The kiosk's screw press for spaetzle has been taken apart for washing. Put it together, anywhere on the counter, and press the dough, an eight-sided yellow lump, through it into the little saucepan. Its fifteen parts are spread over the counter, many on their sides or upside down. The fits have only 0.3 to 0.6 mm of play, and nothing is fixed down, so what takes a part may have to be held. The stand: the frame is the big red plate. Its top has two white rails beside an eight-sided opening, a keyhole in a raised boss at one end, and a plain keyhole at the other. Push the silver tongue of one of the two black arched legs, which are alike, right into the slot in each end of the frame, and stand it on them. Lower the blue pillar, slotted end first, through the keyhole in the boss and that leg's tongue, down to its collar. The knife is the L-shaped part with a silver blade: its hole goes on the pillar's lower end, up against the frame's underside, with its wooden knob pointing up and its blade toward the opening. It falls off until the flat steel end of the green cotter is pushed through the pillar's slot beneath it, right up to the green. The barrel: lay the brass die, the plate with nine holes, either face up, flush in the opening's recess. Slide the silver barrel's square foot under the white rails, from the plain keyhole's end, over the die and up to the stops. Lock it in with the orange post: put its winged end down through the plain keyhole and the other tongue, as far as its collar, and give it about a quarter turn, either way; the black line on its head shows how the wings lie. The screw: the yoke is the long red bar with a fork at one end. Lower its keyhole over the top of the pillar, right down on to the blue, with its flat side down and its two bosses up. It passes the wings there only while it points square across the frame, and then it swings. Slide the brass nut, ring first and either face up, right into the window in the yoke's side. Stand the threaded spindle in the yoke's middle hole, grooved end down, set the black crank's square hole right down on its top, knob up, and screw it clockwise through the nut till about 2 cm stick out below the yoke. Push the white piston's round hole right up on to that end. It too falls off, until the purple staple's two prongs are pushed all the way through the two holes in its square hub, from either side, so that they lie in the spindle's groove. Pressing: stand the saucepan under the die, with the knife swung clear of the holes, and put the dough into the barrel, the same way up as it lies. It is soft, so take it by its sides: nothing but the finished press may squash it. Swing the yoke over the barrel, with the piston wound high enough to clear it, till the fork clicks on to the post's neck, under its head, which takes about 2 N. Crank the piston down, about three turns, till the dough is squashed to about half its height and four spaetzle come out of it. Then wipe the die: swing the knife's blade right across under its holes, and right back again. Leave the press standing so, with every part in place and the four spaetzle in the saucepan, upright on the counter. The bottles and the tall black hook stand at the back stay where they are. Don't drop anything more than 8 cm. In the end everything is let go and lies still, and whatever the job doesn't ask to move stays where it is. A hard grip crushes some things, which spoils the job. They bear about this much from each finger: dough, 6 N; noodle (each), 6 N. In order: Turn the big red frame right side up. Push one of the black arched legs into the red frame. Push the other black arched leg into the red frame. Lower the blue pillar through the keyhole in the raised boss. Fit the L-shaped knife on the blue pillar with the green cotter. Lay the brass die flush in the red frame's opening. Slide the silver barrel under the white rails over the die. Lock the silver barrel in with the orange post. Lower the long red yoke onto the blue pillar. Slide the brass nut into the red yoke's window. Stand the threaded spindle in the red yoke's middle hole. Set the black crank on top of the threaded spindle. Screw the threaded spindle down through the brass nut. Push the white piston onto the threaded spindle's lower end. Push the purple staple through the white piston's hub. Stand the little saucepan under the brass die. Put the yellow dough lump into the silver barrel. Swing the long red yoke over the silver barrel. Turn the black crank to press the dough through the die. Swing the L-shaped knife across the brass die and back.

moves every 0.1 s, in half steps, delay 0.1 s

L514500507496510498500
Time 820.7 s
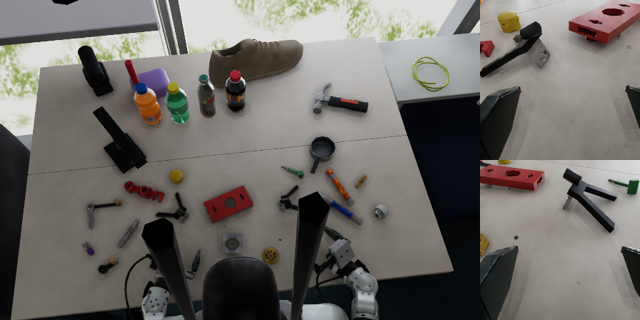C563 R544756321439524575578505562082e562731243 L460756316531532590594506466082e450732232

L527500514492520493500
L548494526484534493500
L564486535481542491500
L575480538476550496500
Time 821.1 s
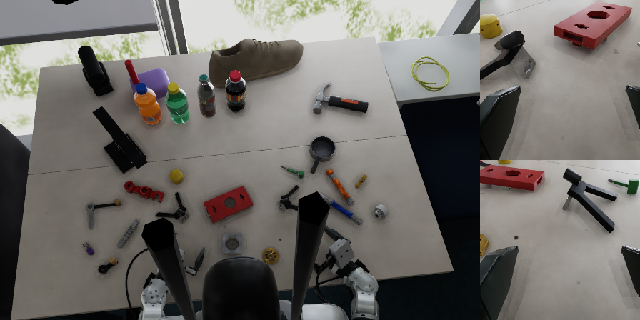C563 R544756321439524575578505562082e562731243 L468754322550536579584501446082e445734242

L580480536472552498500
L582482534467556510500
L582486534463560517500
L569498539457558533500
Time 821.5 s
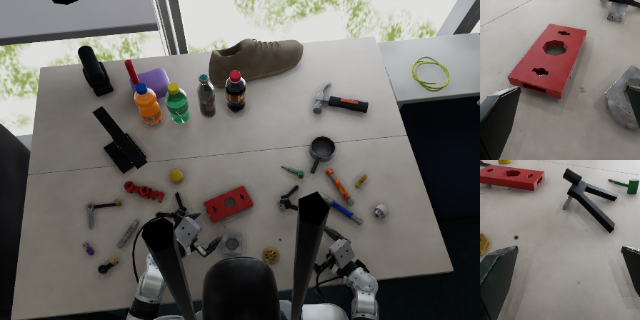C563 R544756321439524575578505562082e562731243 L481748330569547555564497423082e440732264

L561502543457554545500
L534514551458536559500
L514526555461522569500
L492538554471502564500
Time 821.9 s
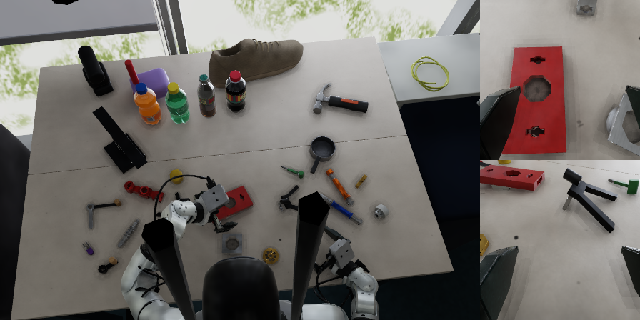C563 R544756321439524575578505562082e562731243 L492747341558579520539495408082e444719293

L482540549482492553500
L477536536491488535500
L482520531498490522500
L486504523503492510500
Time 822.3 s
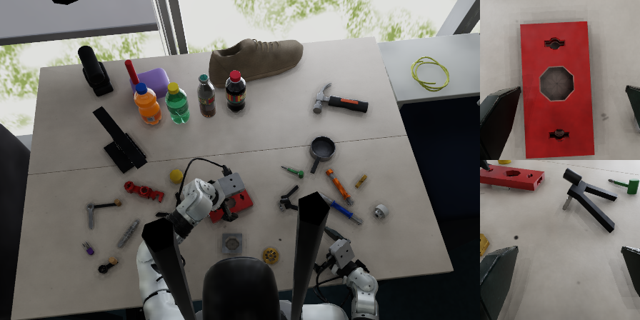C563 R544756321439524575578505562082e562731243 L489755344540591514543495410082e451712301

L495488520508494505500
L497480518508496501500
L499480518508498501500
L499480516506498498500
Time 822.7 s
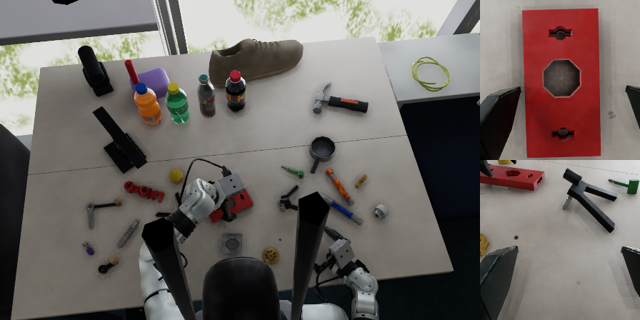C563 R544756321439524575578505562082e562731243 L489756344538591515544496410082e452712301

L499480516506498498500
L499484514
L499488510
L498494506
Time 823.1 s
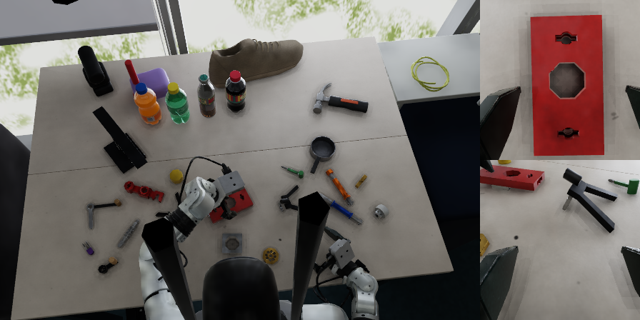C563 R544756321439524575578505562082e562731243 L489754346538591517545498410082e452711302

L500496502
hold
hold
hold
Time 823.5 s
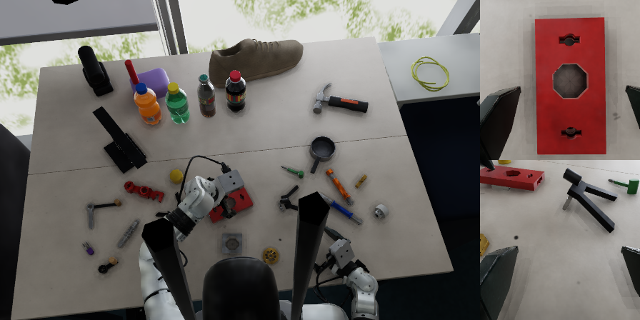C563 R544756321439524575578505562082e562731243 L489754346538591517545498411082e453712302

hold
L504510502
L508520505
L512528507
L512530503
L508528501
